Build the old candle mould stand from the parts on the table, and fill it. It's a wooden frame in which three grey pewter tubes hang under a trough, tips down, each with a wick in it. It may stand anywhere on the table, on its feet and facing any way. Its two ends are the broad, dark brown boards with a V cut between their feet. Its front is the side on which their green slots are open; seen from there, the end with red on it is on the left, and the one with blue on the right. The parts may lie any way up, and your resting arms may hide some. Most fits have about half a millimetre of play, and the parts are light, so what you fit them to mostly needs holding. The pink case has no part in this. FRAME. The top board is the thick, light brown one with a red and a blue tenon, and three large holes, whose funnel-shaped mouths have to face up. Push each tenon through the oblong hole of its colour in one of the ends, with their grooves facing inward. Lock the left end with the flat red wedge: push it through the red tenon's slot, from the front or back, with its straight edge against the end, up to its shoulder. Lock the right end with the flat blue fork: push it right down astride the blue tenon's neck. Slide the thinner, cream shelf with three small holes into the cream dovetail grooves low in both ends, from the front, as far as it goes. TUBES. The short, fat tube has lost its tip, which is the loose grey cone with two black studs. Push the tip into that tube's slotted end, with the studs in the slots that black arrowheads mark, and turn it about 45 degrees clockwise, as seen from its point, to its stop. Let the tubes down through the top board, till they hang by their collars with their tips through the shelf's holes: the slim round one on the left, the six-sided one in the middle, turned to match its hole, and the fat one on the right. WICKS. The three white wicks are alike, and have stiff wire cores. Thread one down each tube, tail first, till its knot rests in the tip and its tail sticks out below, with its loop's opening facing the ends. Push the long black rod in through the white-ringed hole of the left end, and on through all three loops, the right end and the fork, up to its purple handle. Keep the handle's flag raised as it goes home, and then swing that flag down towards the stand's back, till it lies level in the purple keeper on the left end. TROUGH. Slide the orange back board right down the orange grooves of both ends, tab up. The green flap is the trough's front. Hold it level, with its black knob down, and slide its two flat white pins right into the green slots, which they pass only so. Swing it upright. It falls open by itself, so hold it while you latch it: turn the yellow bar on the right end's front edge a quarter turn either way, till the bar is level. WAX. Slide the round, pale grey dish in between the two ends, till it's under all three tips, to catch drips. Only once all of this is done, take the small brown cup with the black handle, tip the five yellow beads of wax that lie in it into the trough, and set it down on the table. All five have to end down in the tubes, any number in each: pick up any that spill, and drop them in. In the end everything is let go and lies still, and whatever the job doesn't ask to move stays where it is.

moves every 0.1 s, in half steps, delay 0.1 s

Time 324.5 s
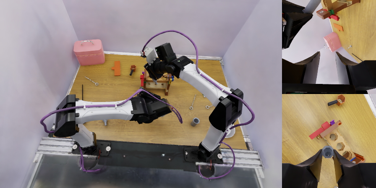C557 R513659387451569554561483577028 L497657354507548587470585456038

R484406553526512558490 L433532465467508462500
R481414544524508548490 L456538473472506472500
R483412545524506550490 L469546482468504470500
R483414547526506554490 L481556489466502468500
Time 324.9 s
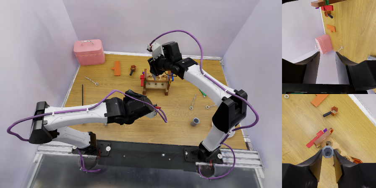C557 R514655393445557561570491571028 L485656349519553583485585449038

R487440539524504548490 L486568497459500465500
R488460531521502541490 L496560500459498455500
R481468519520498531490 L519550509460498449500
R479470514520496525490 L535550515460498447500
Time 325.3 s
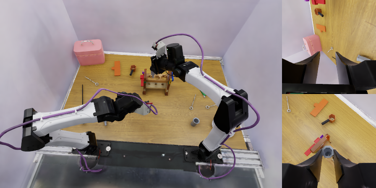C557 R514657397441547566574499567028 L477661349523561576500578438038

R481470511520496521490 L548546527460498447500
R485478509517496517490 L555538536462498445500
R486476507515496515490 L560530546464498443500
R488470505513496513490 L562526554466498442500
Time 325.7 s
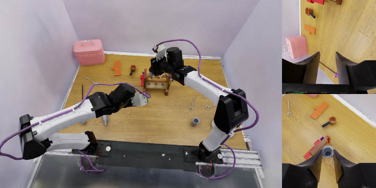C557 R513660398440542568574500567028 L477666354530566569522566428038

R488464505511496511490 L561518562470500440500
R490462505511496511490 L559506568473500438500
R490462505511496511490 L554490576479502433500
R490462505511496511490 L550478581483502431500
